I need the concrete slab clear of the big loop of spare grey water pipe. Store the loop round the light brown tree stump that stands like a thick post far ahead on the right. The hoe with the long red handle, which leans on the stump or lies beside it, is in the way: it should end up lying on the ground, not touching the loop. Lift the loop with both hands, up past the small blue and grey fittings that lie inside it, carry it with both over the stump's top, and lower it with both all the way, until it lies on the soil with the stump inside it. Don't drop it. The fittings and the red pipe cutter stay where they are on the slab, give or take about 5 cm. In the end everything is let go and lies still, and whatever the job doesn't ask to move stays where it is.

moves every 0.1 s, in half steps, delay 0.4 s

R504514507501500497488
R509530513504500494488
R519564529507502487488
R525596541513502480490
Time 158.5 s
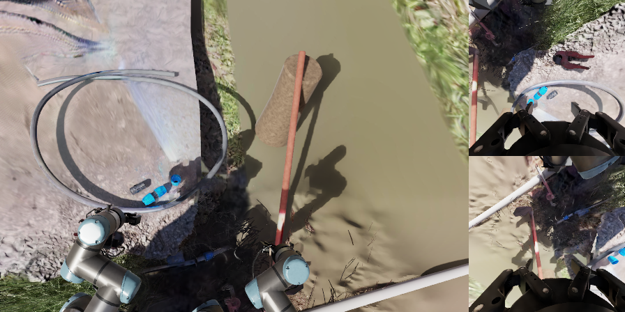C560 R586808331507589545402498520088 L444806355507588548401500515087

R535630556515504472500
R541658569519504466500
R544674576522504462500
R546686580522506460500
R544690581522506460500
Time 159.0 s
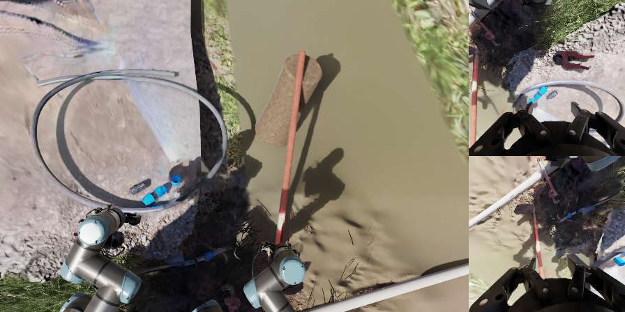C560 R588815334511588547402501521076 L444806355507588548401500515087

R544692581522506460500
R542694580522506460500
R542694580524504459500
R544696579523504457500
R544700581523504457500
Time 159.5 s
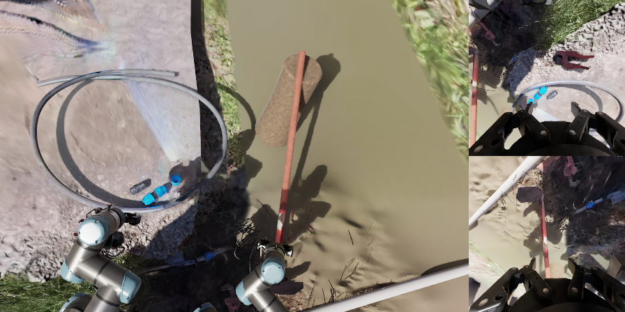C560 R596841346529578555405518524076 L444806355507588548401500515087

R544698579523506457500
R543696577524506459500
R535672565520504463500
R527650554518504469500
R518608536513502478500
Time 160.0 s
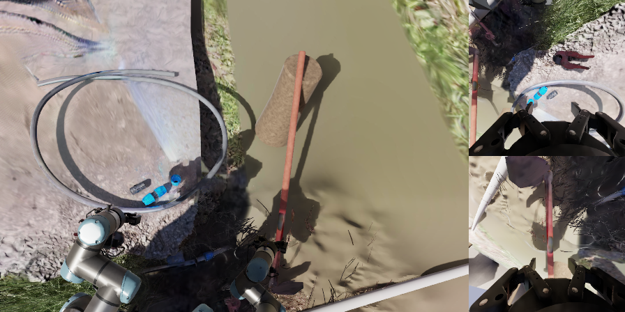C560 R604869359545564562411534529076 L444806355507588548401500515087

R507570519509502487500
R503538510505500493500
R500518504
R499508503
hold
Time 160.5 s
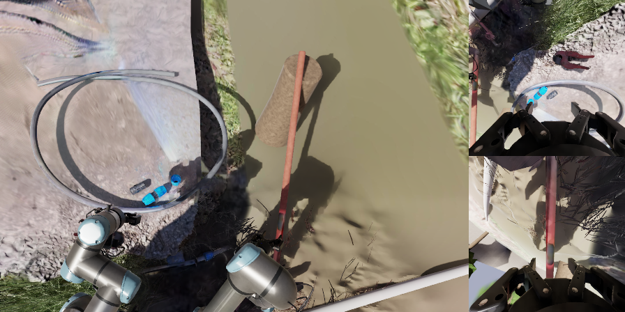C560 R609889367555551566417544534076 L444806355507588548401500515087

hold
hold
hold
hold
R506506508
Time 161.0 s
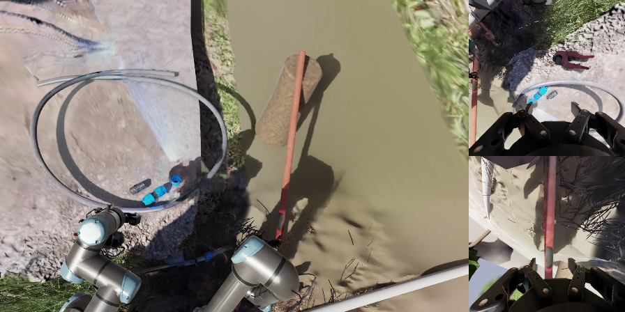C560 R609892367556549567418546535076 L444806355507588548401500515087

R513512513
R529528528
R542542539
R558558554
R570568565
R571570567498502501500
R570568565
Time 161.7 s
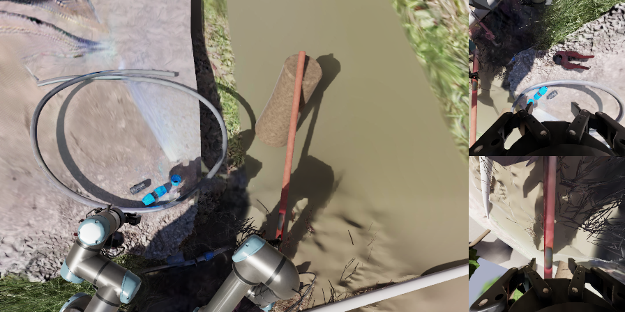C560 R610894369556549567418546535076 L444806355507588548401500515087

R562560557
R553552548
R544542539
R536536531
R526526521
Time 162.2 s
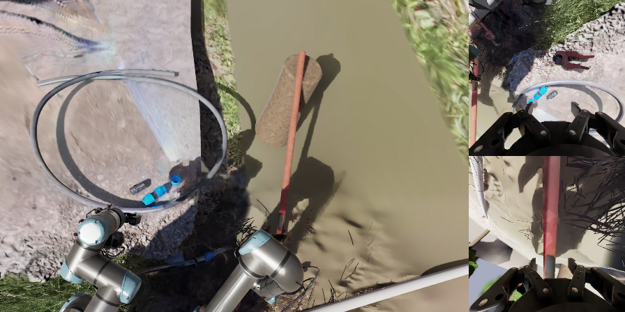C560 R620904379556549567418546535076 L444806355507588548401500515087

R518516513
R510510506
R505506502
R503504501
hold
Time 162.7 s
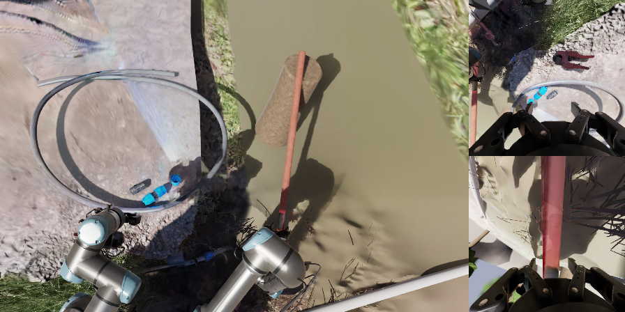C560 R626909385556549566418546535076 L444806355507588548401500515087

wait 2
R502500499500502500460
R502500499500502500460
R502500499500502500460
hold
R502500499500500500460
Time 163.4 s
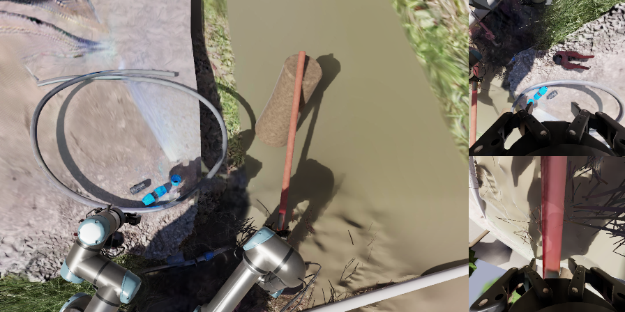C560 R626910385556549566418546535076 L444806355507588548401500515087

R499498498500500500460
R497500499500498500464
R497500499500498500464
R499490498501498502465
R498482496
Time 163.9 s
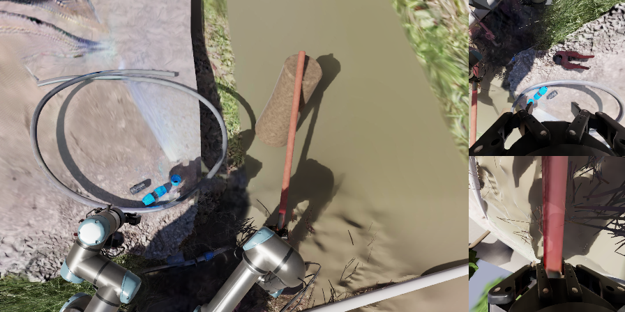C560 R627910385557549566419546536036 L444806355507588548401500515087

R503458492503500501490
R507434487
R526406476505506497490
R540392464505512497490
R552394456505516497490
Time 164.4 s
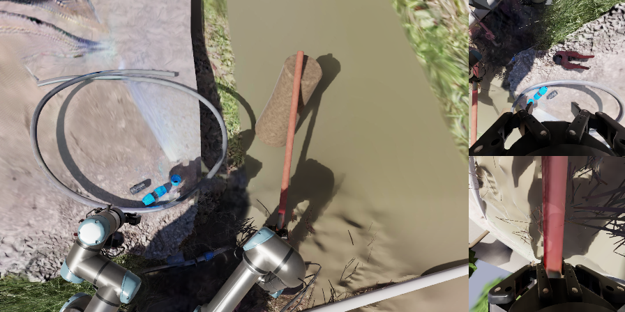C560 R626910385556550566418546535036 L444806355507588548401500515087

R558400451505518497490
R552418456504516498490
R543432465504514498490
R530452476504508498490
R520466486504506498490
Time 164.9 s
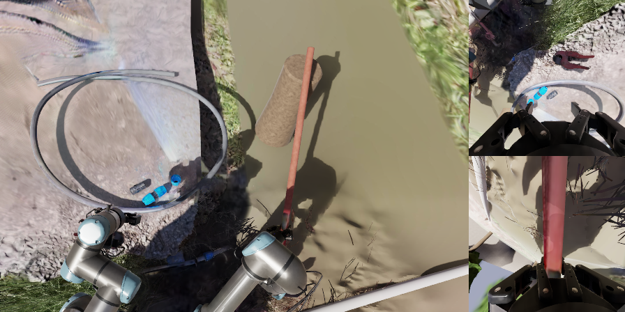C560 R630898381559549564420545539036 L444806355507588548401500515087

R512478492
R507484496
R504488498
R502488499
R502488499
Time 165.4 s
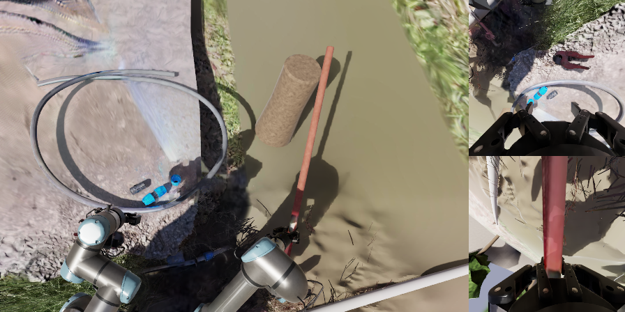C560 R636890376563548561423545545036 L444806355507588548401500515087

R502488499
R503488501
R503488501
R503490501
R501492502
R501492502
R501492502
R501492502
R501492502
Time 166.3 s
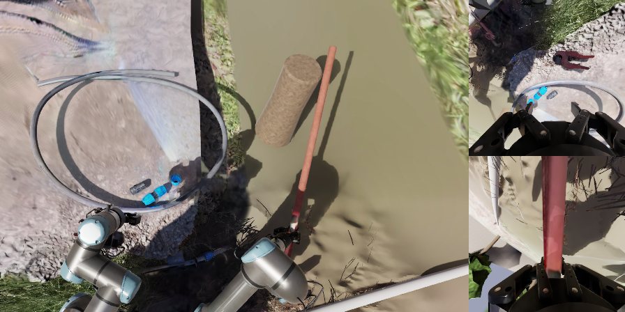C560 R636889375564548561423545545036 L444806355507588548401500515087

R501492502
R501492502
R501494502
R500494500
hold
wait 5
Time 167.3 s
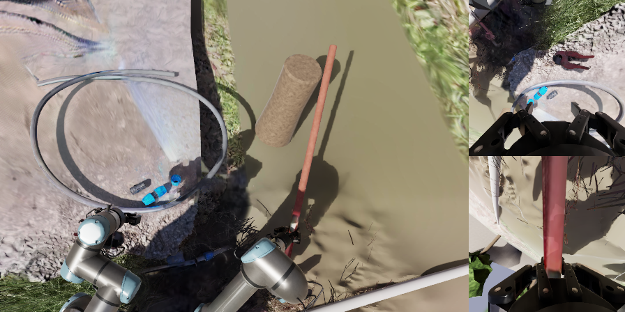C560 R637888376564547561423545546036 L444806355507588548401500515087

R507504492497502504490
R514504484496504504490
R530506465493510508490
R542508450490514512490
R560510428487522515490
R574512412485528519490
R591516390480534523490
R602518373477538525490
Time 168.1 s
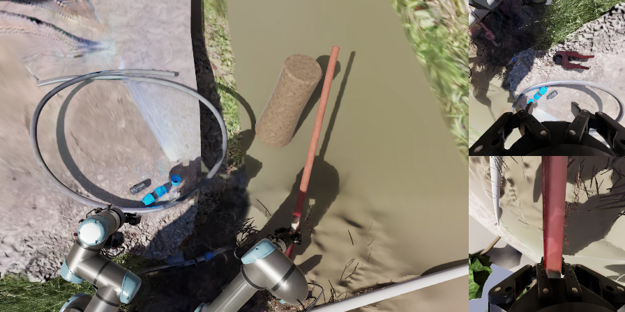C560 R638889374564549559423544546036 L444806355507588548401500515087

R613520359474542529490
R619522349475546530490
R626528339477548534490
R631532337479548535490
R636542332482548536490
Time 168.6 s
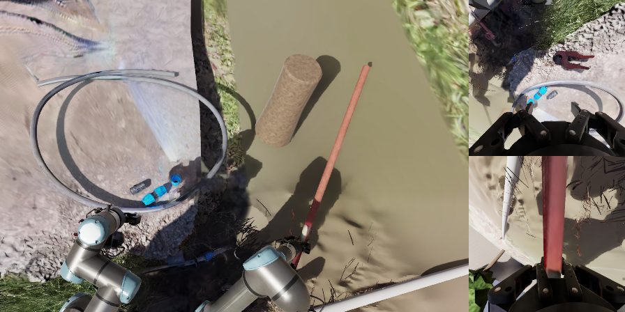C560 R650890360566560545426541554036 L444806355507588548401500515087

R637550331485548537490
R637558331489546537490
R638564333492546538490
R637572336496546538490
R636580339499544538490
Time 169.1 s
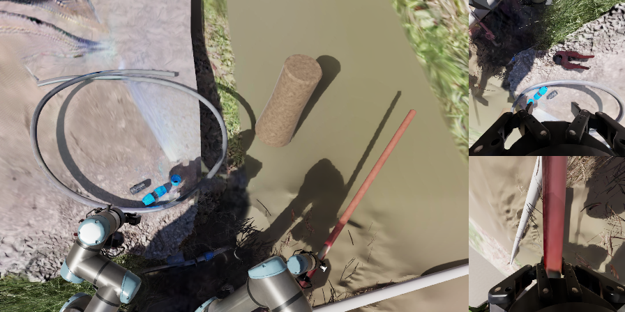C560 R668895337563575522434536566036 L444806355507588548401500515087

R636586339501544538490
R637588340503544537490
R636588341503544537490
R636590341504544536490
R636590341504544536490
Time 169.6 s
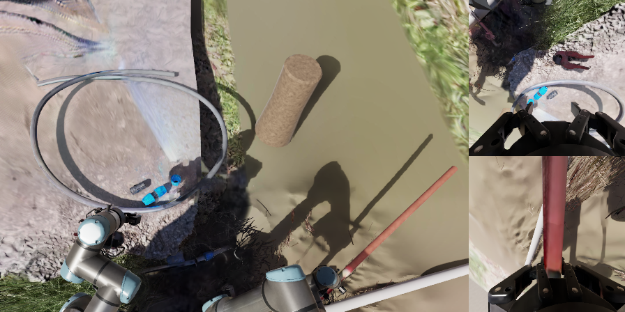C560 R689904312550586505445527579036 L444806355507588548401500515087

R636590341505544538490
R629600347504542536490
R625612351506542535490
R609628368506536530490
R595642381506532526490
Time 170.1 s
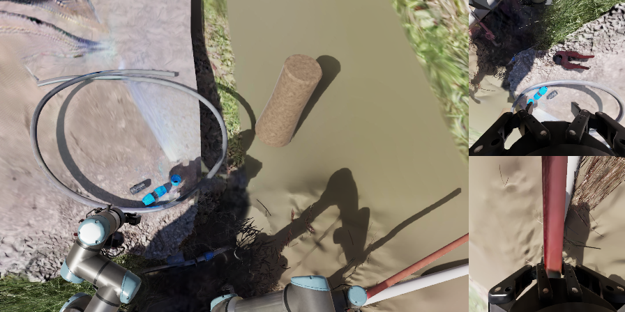C560 R712918286532595496462516591036 L444806355507588548401500515087

R575650403506526521490
R559652421506520517490
R543644438506516513490
R533636450507512510490
R525620461506510508490
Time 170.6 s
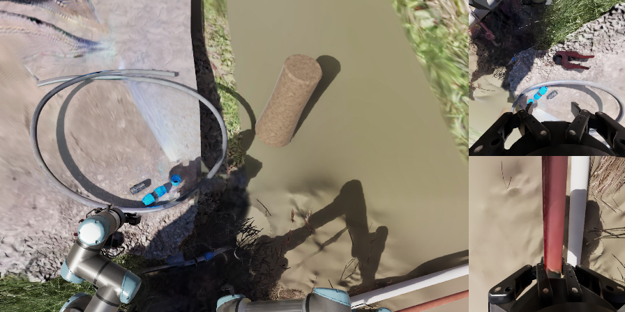C560 R730936266516599495479509597036 L444806355507588548401500515087

R520606468505508506490
R516588474504506504490
R513576480502506504490
R512566483502504504490
R510558484
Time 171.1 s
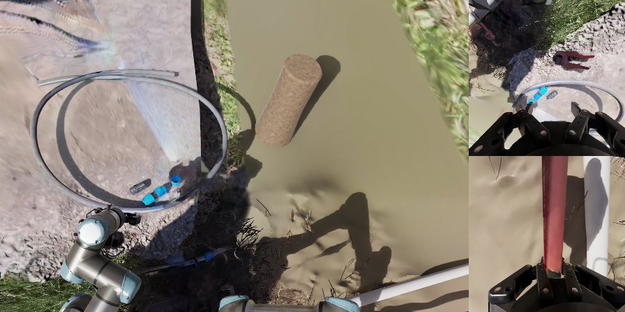C560 R736955258510599497485504599036 L444806355507588548401500515087

R509554487502504504490
R509550487
R506538490
R503526492
R500516496
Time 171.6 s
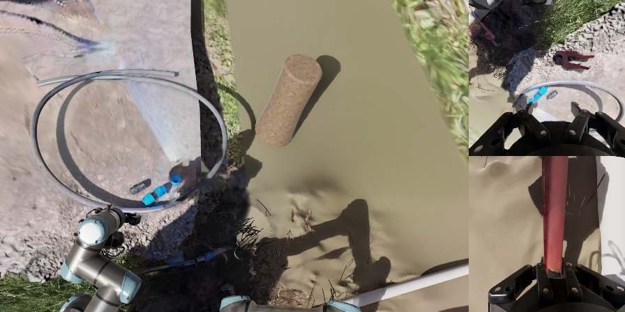C560 R738965256509600498487503599036 L444806355507588548401500515087

R499510498
R497508499
R497506499
R497506499
R497506499
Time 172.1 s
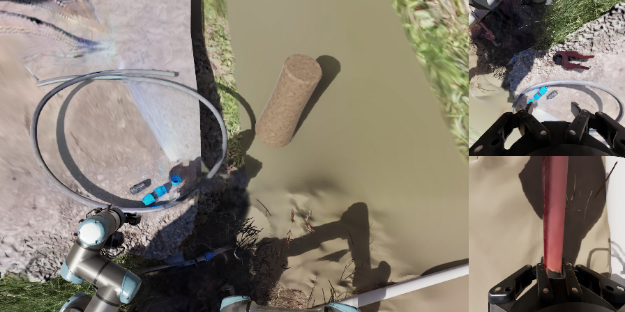C560 R739969254508600499488502599036 L444806355507588548401500515087

R497506499
R497504499
R497504499
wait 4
R500498500500500500530 L500500500500500500478
R500498500500500500530 L500500500500500500478
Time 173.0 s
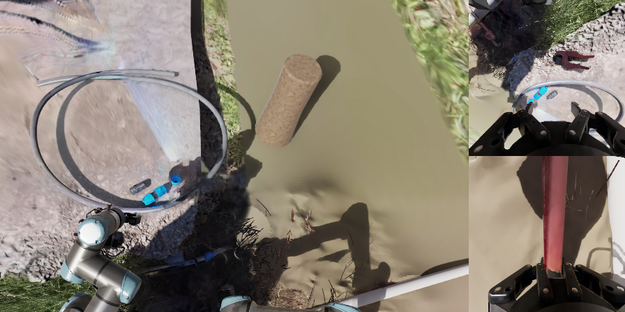C560 R738970254508600499489502599036 L444806355507588548401500515087

R501498502500500500530 L500500500500500500478
R501498502500500500530
R503478501500500500525 L500500500500500500487
R504458503500500500510
R509412504
R514372506
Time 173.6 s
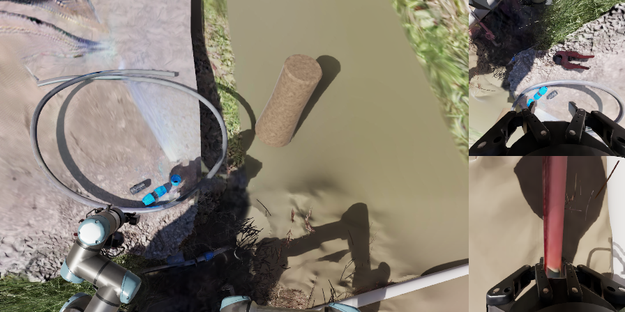C560 R738970254508600499489502599048 L444806355507588548401500515072

R514330511
R512300516503500501500
R486286536505498502500
R461284553510496502500
R419306580516492501500
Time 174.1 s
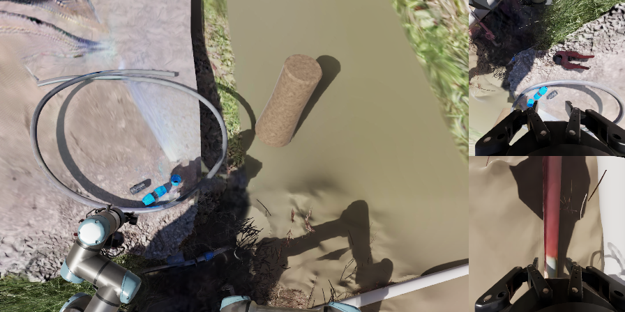C560 R740959254508600499489502599065 L444806355507588548401500515065

R385332602520490499500
R354360619524488499500
R334380629526488498500
R323394635527488500500
R318400637529488499500
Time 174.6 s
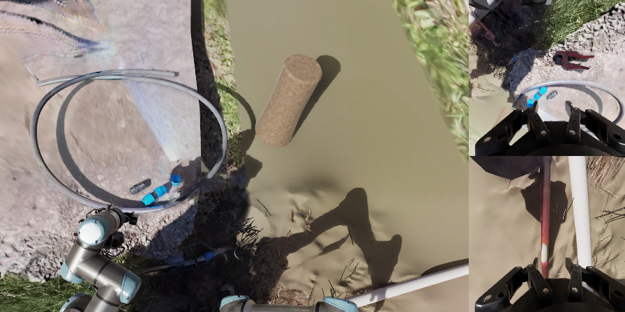C560 R738931260508600502488499599065 L444806355507588548401500515065

R316404638529486499500
R314404639529486499500
R314406639529486499500
R314406639528486497500
R314406639529486499500
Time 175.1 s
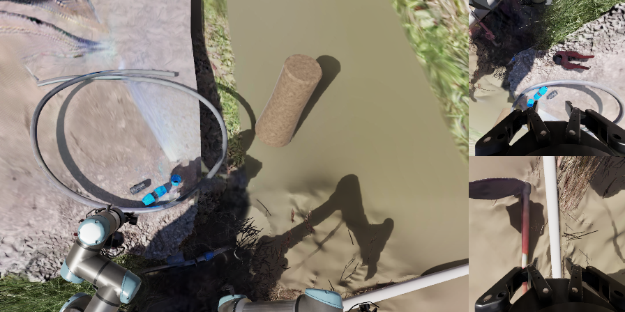C560 R712910281508598517481484597065 L444806355507588548401500515065

R314406639529488499500
R314406639529488499500 L487504506502496499500
R314408639529488499500 L475508512504494498500
R314408637529486499500 L445520529506486495500
R314408637529486499500 L420530542510482493500
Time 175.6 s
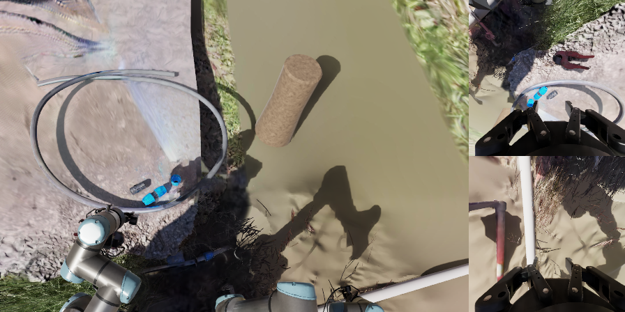C560 R687897299508595531475472593065 L444806355507588548401500515065

R312410638529486499500 L390540557513474491500
R312410638529486499500 L368546568517468489500
R311414641529486499500 L351552574520464486500
R311418641529486499500 L341556579522460485500
R310424643529486499500 L334558580522460485500
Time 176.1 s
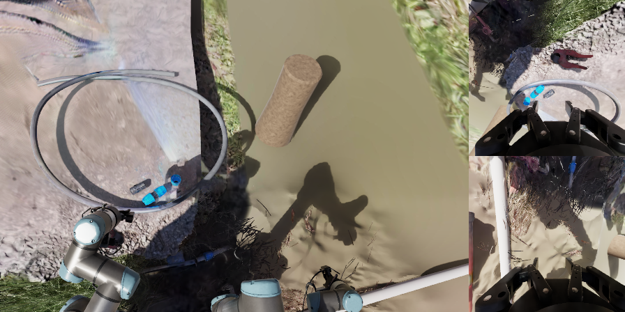C560 R658881322506588546468458585065 L438808359506586551400502509065

R308428644529486499500 L333558581522460485500
R309436646529486499500 L333558581522458485500
R307440647529486499500 L333558581522458485500
R308448649531486500500 L333558581522458485500
R306452650531486500500 L332558579522458485500
